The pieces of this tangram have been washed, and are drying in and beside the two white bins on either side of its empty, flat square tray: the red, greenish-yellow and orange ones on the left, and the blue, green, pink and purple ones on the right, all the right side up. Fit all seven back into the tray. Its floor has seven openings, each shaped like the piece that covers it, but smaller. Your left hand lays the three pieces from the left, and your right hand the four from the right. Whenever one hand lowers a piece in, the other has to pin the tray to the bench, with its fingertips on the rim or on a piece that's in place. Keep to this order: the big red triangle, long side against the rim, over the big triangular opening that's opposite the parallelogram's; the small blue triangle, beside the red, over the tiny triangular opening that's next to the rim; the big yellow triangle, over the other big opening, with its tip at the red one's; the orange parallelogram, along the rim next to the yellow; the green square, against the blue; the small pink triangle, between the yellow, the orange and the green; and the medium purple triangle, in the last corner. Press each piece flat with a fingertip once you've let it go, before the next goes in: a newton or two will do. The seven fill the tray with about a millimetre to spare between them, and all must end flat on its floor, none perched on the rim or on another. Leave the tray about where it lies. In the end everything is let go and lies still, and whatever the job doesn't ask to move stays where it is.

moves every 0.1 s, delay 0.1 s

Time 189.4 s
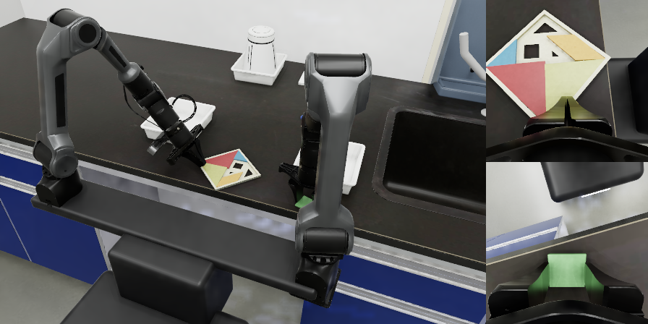C538 R541680439500600500422500562040 L474675472554582481461504408000

R500502498
R500502498
R500502498
R500502499
R500502499
R499502498
R499502498
R500497503501500500500 L502500504
R501492508503500500500 L503499508
R501487507 L503501508
R500482507 L503502506
R494477510503499500500 L502503503
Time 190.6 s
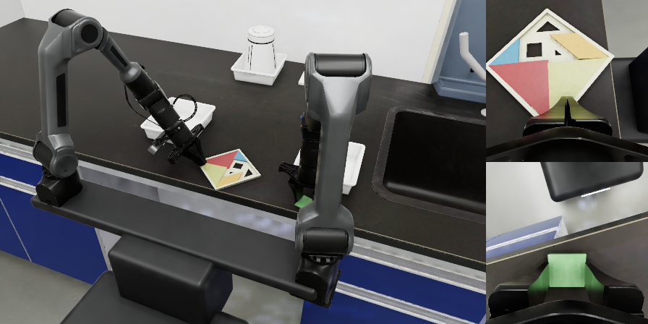C538 R541679439500600500422500562041 L475675473554582481461504408000

R488476512503498501500 L502501503
R478474516504496501500 L503500503
R470472520504494502500 L503500503
R474476518504495501500 L503499503
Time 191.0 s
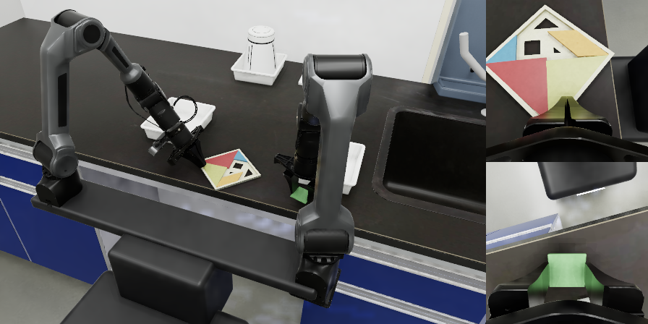C538 R537674442499600503419498559041 L474676473553582480461503408000

R472479520502494501500 L502499503
R469482522501493501500 L502500504
R468483524501493501500 L502500504
R466487526500492501500 L501501503
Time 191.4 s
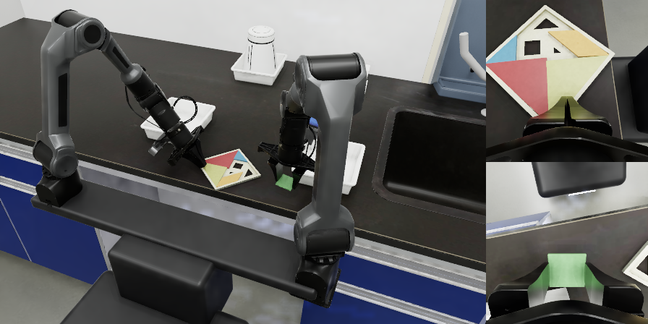C538 R527669449498600504415496552041 L474676473554582480461504408000

R466489528500492501500 L501501503
R468490528500492500500 L500501503
R469492529500493500500 L500502503
R469492531500493499500 L499503503
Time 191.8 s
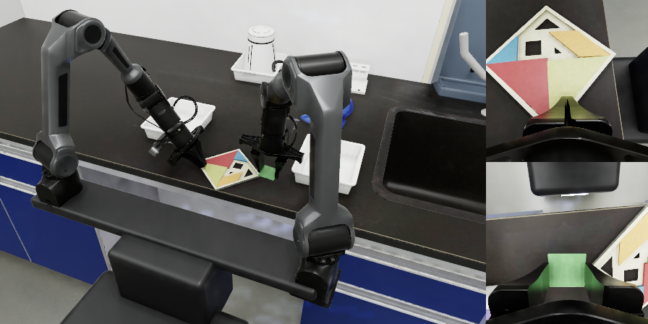C538 R518668456497600503411496545041 L475676473554582480461504408000

R471492531500493499500 L499503502
R474492529500494499500 L499503503
R480493525500496498500 L498504502
R484492521501497498500 L498504502
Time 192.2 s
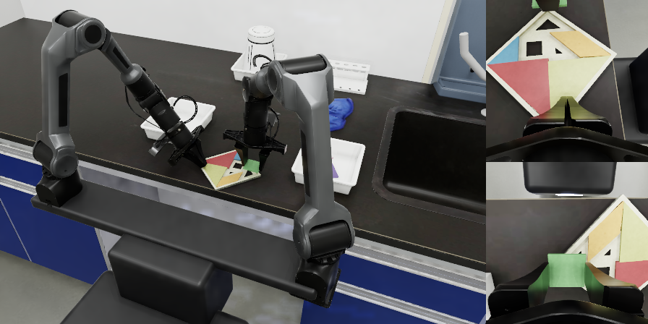C538 R507671466497600499407498537041 L475676474555581480461504408000

R487490518501497498500 L498504502
R490488515502498499500 L498504502
R493487513502498499500 L498504502
R494487512 L498504502
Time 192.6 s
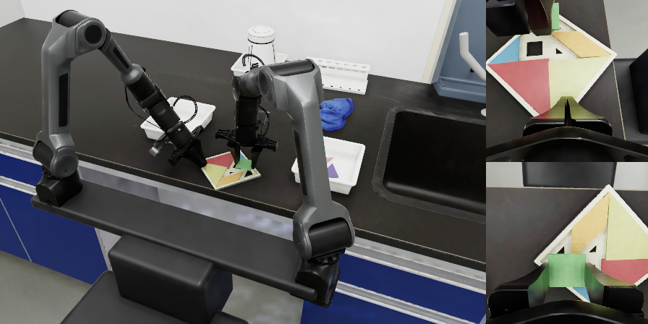C538 R503673470499600497406500535041 L475676474555581480461504408000

R495487511 L498504502
R495486511502499499500 L498504502
R495486511 L498504501
R495485510 L498504501
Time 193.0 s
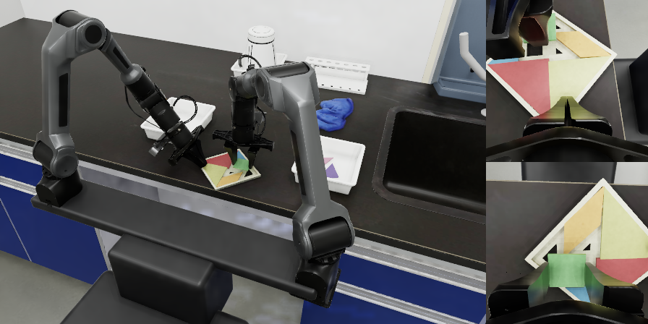C538 R501675473499600496406500534041 L475676474555581480461504408000

R497484508 L498504502
R499482506 L497504502
R500481506 L497504502
R500480506 L498504501
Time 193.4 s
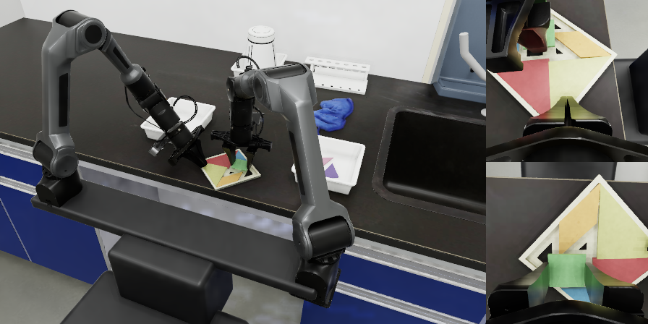C538 R500676473499600496406501534041 L475676474555581480461504408000

R500480505 L498504501
R500483505 L498504501
R499486504 L498504501
R500492502 L498504501
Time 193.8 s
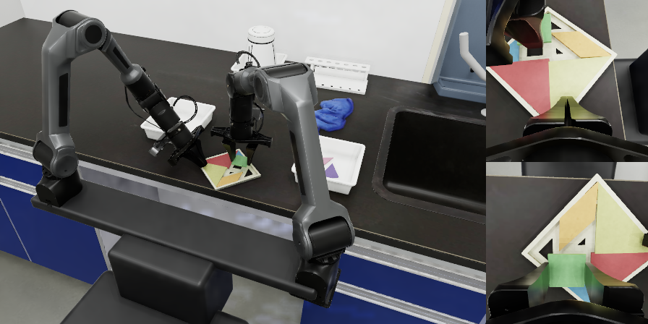C538 R500673474500600497406501534041 L475676474555581480461504408000

R500497501 L498504501
L497504502
L497504502
L498504501
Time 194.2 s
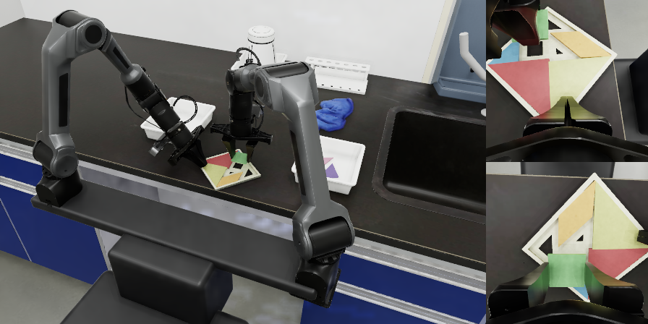C538 R500671475500600498406500534041 L475676474555581480461504408000

R500504500 L498504501
R499507500 L498504501
R499510501 L498504501
R498513501 L498504501
R499516500 L497504502
R498516501 L497504502
R499513500 L498504501
R499513500 L498504501
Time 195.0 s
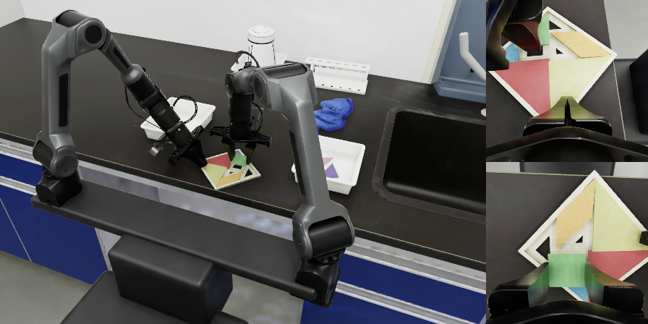C538 R499674475500600498406500534041 L475676474555581480461504408000

R498513501 L498504501
R497514502 L497504501
R497512503 L497504501
R497510504501500500500 L498504501
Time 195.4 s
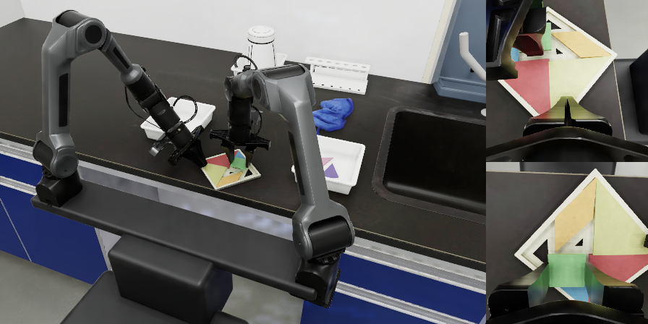C538 R499676475500600497406501534041 L475676474555581480461504408000

R497507504 L498504501
R498506504 L497504501
R498506503 L497504502
R499505502 L497504501
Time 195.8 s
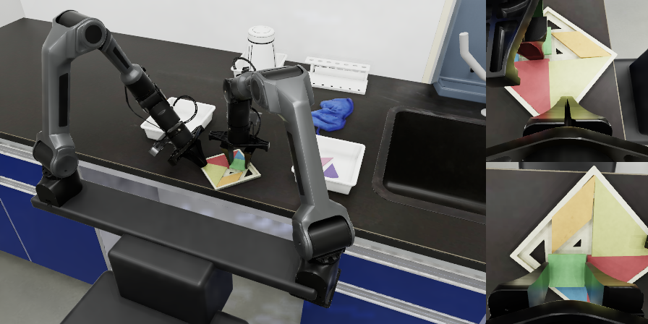C538 R499678475500600498406501534041 L475676474555581480461504408000

R499505502 L498504501
R499505502 L498504501
R499504502 L497504501
R499504501 L497504501
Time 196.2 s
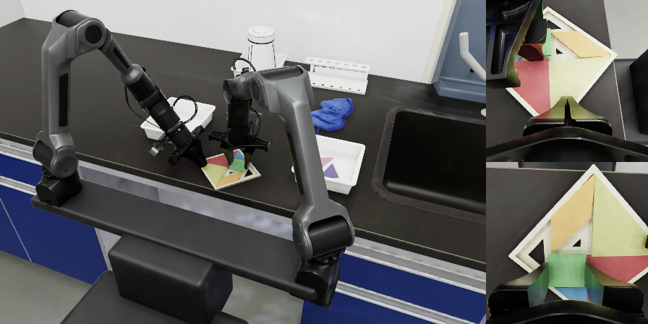C538 R498678476500600498406501534041 L475676474555581480461504408000

R500503501 L498504501
R500502501 L498504501
R500502500 L497504501
L497504501
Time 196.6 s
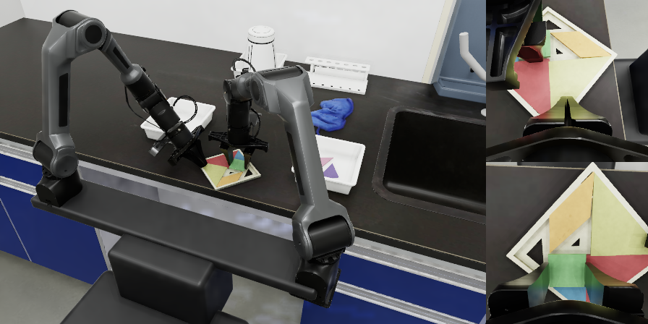C538 R498678476500600499406501534041 L475676474555581480461504408000

L497504502
R500501500500500500514 L498504501
R500502500500500500505 L498504501
L498504501
R500502499 L498504502
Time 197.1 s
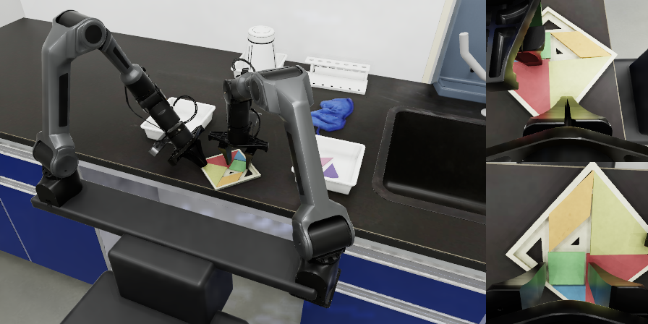C538 R498678476500600499406500533048 L475676474555581480461504408000

R501501498 L497504502
R501501498 L497504501
R501501498 L498504501
R500499498 L498504501
R500496498 L497504501
R500494498 L497504501
R500492499 L497504502
R500492499 L498504501
R500492499 L498504501
R500492499 L498504501
R500492499 L497504502
R500492499 L497504502
R500492499 L498504501
R500493500 L498504501
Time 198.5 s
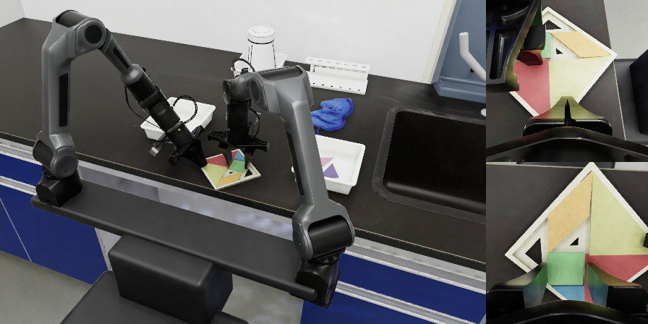C538 R498678476500600499406501533046 L475676474555581480461504408000

R499494502 L498504501
R499494503 L498504502
R499496503 L497504501
R499498502 L497504502
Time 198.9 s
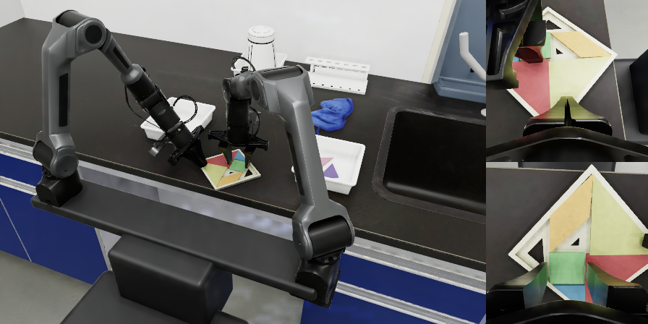C538 R498677476500600499406501533046 L475676474555581480461504408000

L498504501
L498504501
L498504501
R503500497500500500495 L497504502
R507501494500500500495 L497504502
R510501491500500500493 L497504501
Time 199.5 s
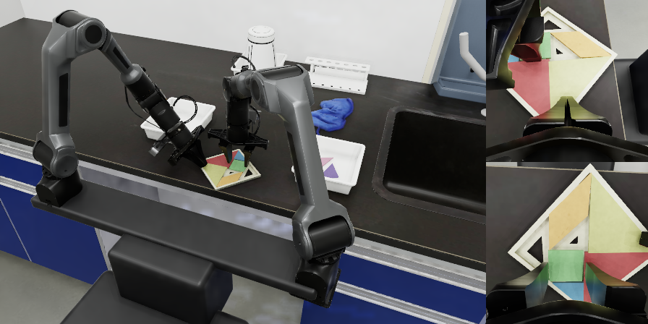C538 R498676476500600499406500533043 L475676474555581480461504408000

R512503490500500500493 L498504501
R514504491500501500493 L498504501
R514505491501500500493 L498504501
R513505492500500500493 L498504501
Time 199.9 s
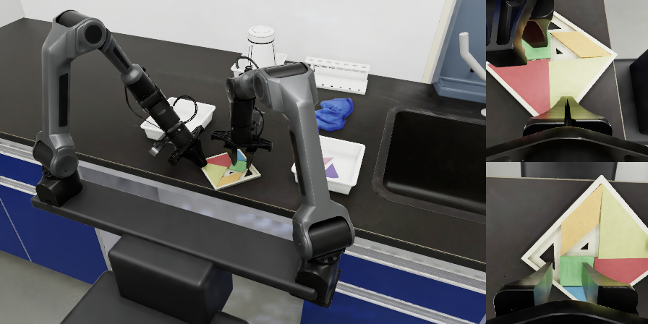C538 R500675473500600499406501534034 L475676474555581480461504408000

R512505493500500500493 L497504501
R511505494500500500493 L497504502
R508506496500500500493 L497504501
R505508497500500500493 L498504501
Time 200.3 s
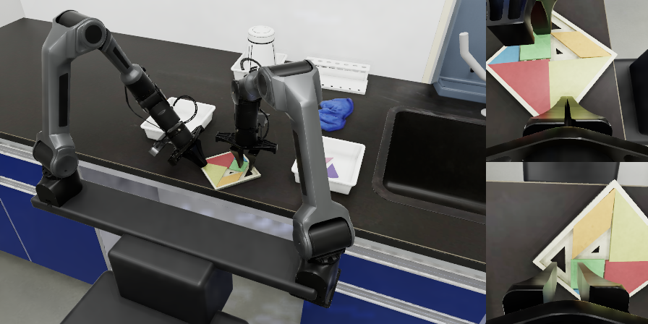C538 R504675471500600499406500534022 L475676474555581480461504408000

R504509498500500500493 L498504501
R504509498500500500493 L498504501
R504510499500500500494 L497504501
R503510499499500500495 L497504502
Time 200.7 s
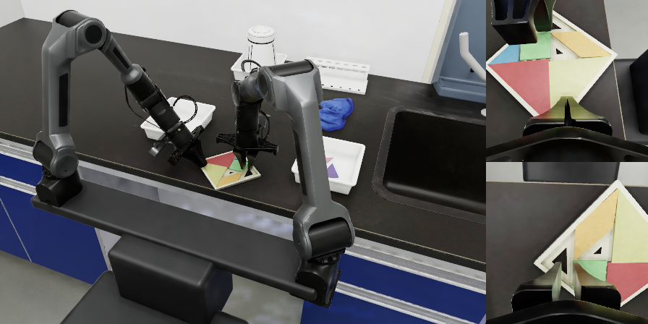C538 R504676470500600500406500534012 L475676474555581480461504408000

R504510499499500500495 L497504502
R504511498499500500495 L498504501
R504511498 L498504501
R504511497 L498504501
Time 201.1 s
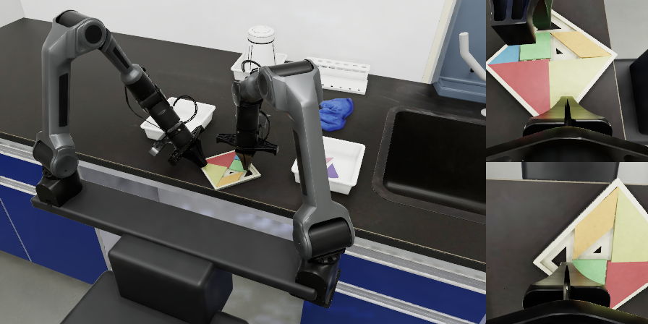C538 R504676471500600500406500534000 L475676474555581480461504408000

R504510497 L497504501
R504510497 L497504501
R504510497 L498504501
R504510497 L498504501
R503508497 L497504501
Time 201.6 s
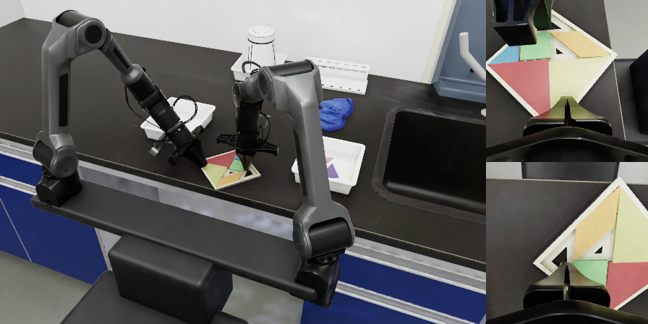C538 R504677471500600500406500534000 L475676474555581480461504408000

R501505498 L497504502
R500502499 L497504501
L498504501
R499501501 L498504501
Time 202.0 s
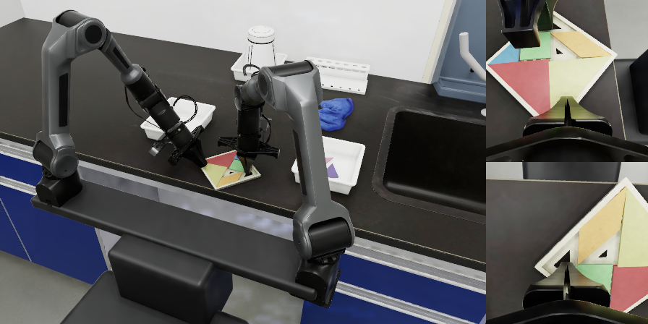C538 R505679470500600499406500534000 L475676474555581480461504408000

R499502502 L498504501
R498501503 L497504502
R498500504 L497504501
R497499505 L498504501
R497499506 L498504501
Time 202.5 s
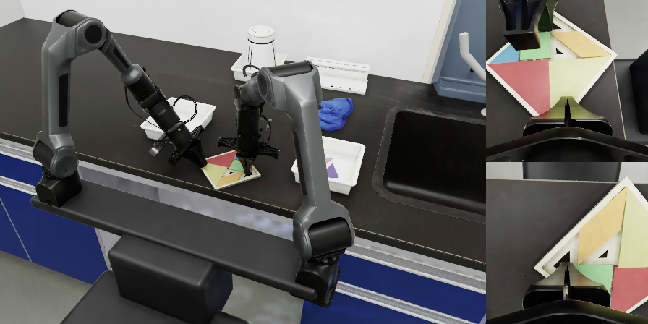C538 R505679470500600499406500534000 L475676474555581480461504408000

R497500505 L497504502
R497500505 L497504501
R497500505 L498504501
R497499505 L498504501
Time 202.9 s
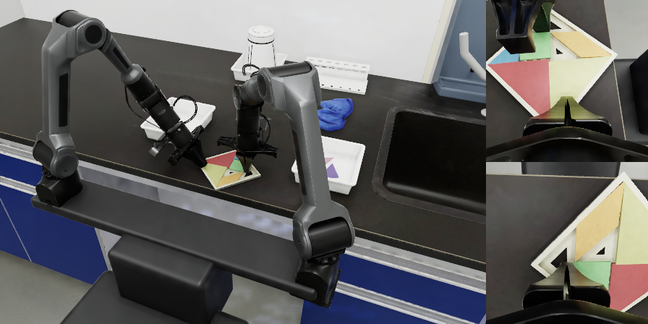C538 R504679472500600500406500534000 L475676474555581480461504408000

R497500504 L497504501
R497500504 L497504501
R497500503 L497504501
R497499503 L498504501
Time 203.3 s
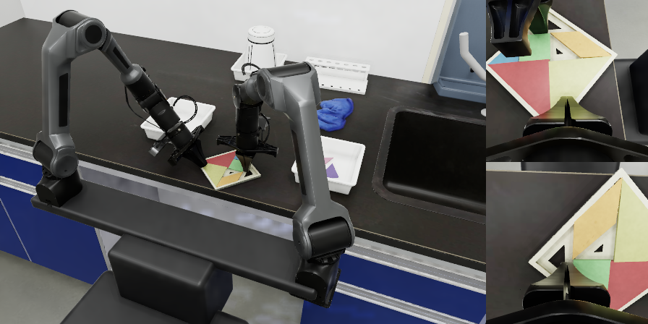C538 R504679472500600499406500534000 L475676474555581480461504408000

R497500502 L498504501
R498500502 L497504501
R499499499 L497504502
R500499497 L497504501
R500497497 L498504501
R500495497 L498504501
R500493497 L497504501
R500490497 L497504502
R500491498 L497504501
R500491498 L498504501
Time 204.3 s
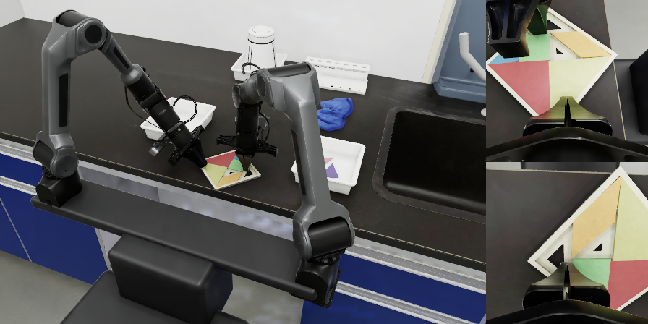C538 R504679473500600500406500534000 L475676474555581480461504408000

R500492498 L498504501
R500493498 L498504501
R500493498 L497504501
R500493498 L497504501
R500495498 L497504502
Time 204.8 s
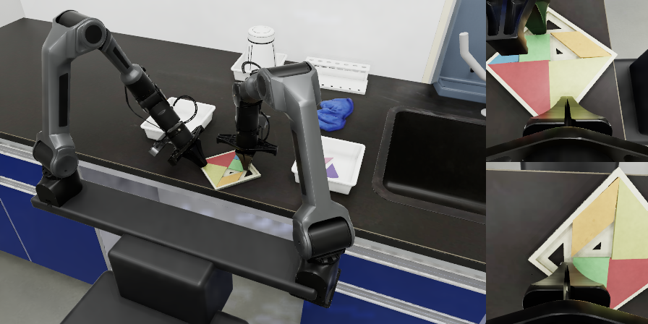C538 R504678473500600500406500534000 L475676474555581480461504408000

R499497499 L497504501
L498504501
L498504501
L498504501
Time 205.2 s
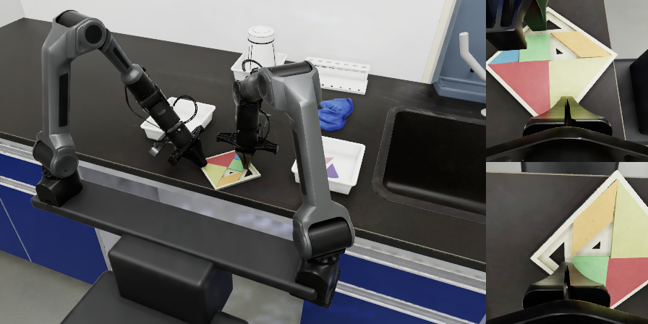C538 R504677472500600500406500534000 L475676474555581480461504408000

L497504501
R496500504502500499500 L497504502
R492499509503500499500 L497504502
R489499513505500498500 L498504501
R489499516506500498500 L498504501
R493501512505500498500 L498504501
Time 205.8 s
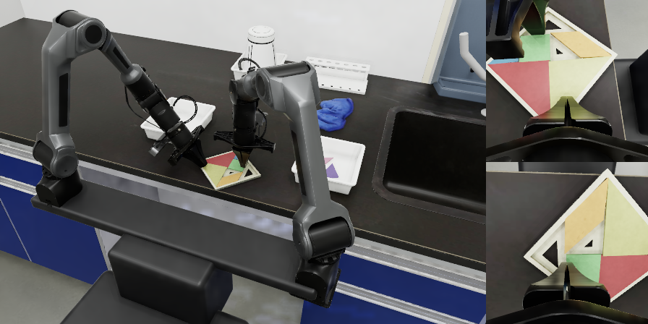C538 R501676474500600502406499534000 L475676474555581480461504408000

R494501512504500498500 L497504501
R494501513504500498500 L497504501
R494501514505500498500 L497504501
R496501512504500498500 L498504501
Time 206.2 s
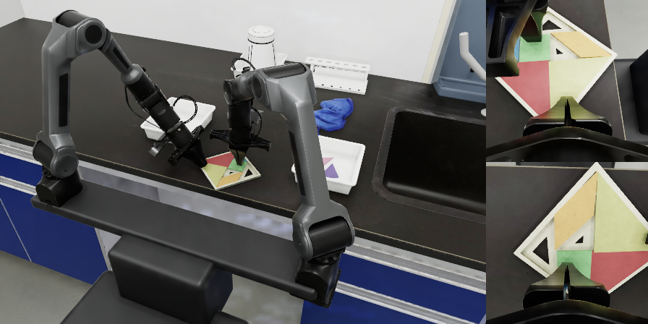C538 R499676476502600505406500535000 L475676474555581480461504408000

R498502509503500499500 L497504501
R499502508 L497504501
R500503507 L497504501
R500504507 L498504501
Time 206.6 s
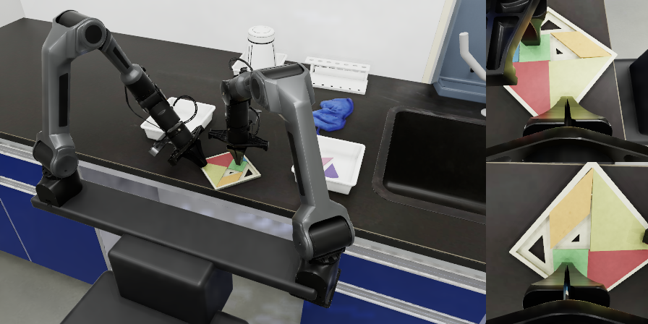C538 R499676477502600505406500535000 L475676474555581480461504408000

R499504508 L497504501
R499505508503499499500 L497504501
R499505508503499500500 L497504501
R499504508503499500500 L498504501
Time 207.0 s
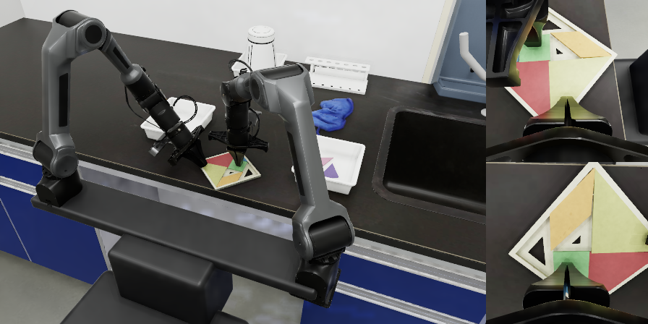C538 R499677476503600505406501535000 L475676474555581480461504408000

R499504507503499500500 L498504501
R499505506 L497504501
R499504506 L497504501
R500504505 L497504501
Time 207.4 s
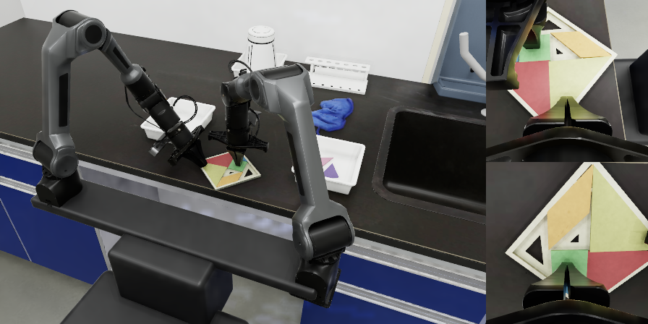C538 R498678477502600506406500535000 L475676474555581480461504408000

R500504505 L498504501
R500504505 L498504501
R500504505 L497504502
R500503504 L497504501
R500503503 L498504501
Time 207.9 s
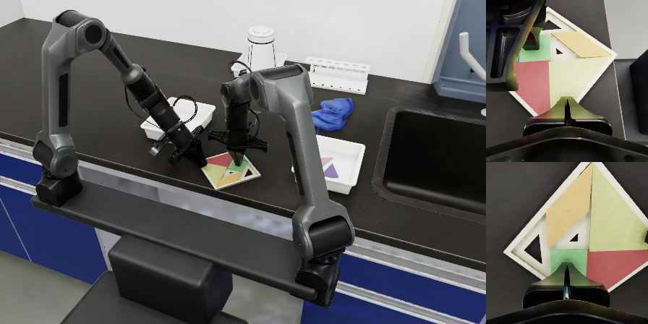C538 R498678478502600507406500535000 L475676474555581480461504408000

R500502503 L498504501
R500502502 L497504501
R500502502 L497504501
R500502501 L497504501
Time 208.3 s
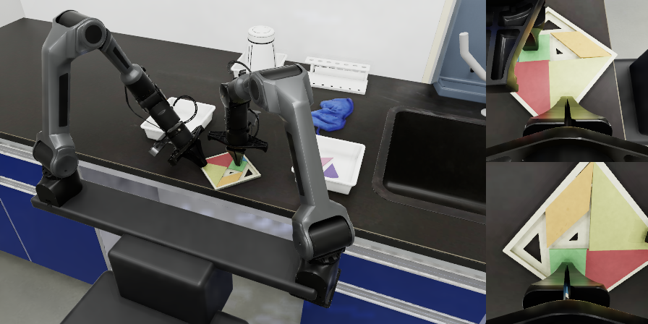C538 R498678478503600507406500534000 L475676474555581480461504408000

R498496504502500500500 L497504501
R496491506 L498504501
R497489506 L498504501
R498487504 L497504501
R499488501 L497504502
R499489500 L497504502
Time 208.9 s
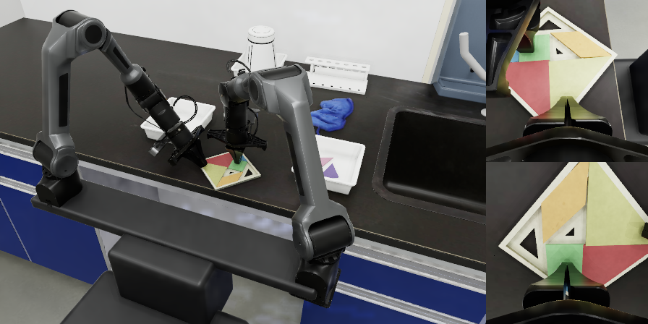C538 R498678479503600509406500534000 L475676474555581480461504408000

R499489500 L498504501
R500490500 L498504501
R500490499 L498504501
R500490499 L497504501
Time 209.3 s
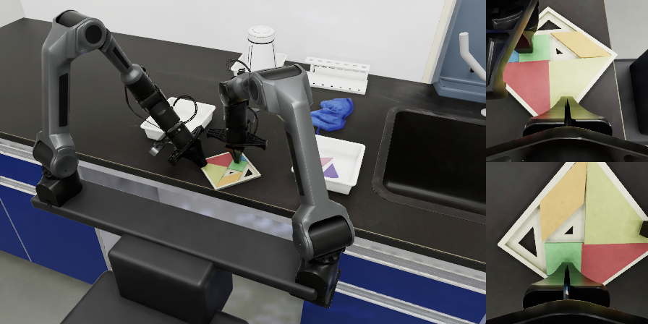C538 R498677480503600509406499534000 L475676474555581480461504408000

R500491500 L497504501
R499492501 L497504501
R499495500 L498504501
R499498500 L497504501
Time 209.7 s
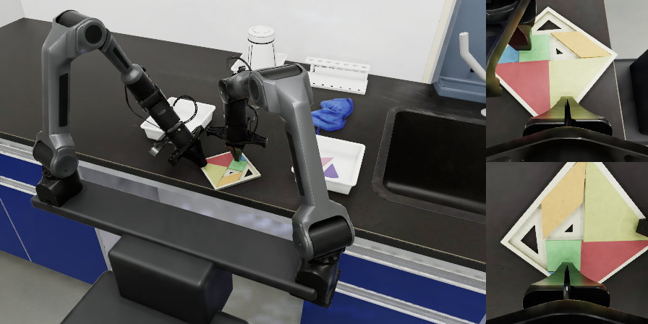C538 R498675480503600509406499534000 L475676474555581480461504408000

L497504501
L497504501
L498504501
R510497499500502501537 L497504501
R519493499500504501537 L497504502
R531490497500506502524 L497504502
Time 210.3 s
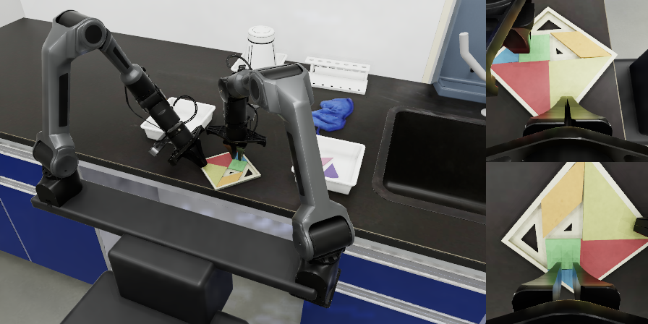C538 R497675480503599510406499534012 L475676474555581480461504408000

R541489496499509502505 L498504501
R540491495499509502500 L498504501
R539490496499509502500 L498504501
R540490495499509502500 L497504501
